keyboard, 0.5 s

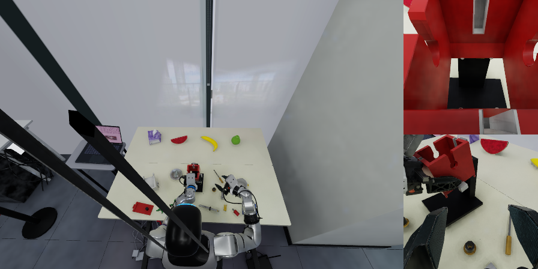R 84 837 389, -72 29 64, 67 0 75, 61. L -72 899 455, 8 37 93, 100 -5 -6, 74. Camera 1005, -2 74 67, 100 3 0

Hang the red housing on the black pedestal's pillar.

R> x1 L> r11 w1 k6 j1 x41
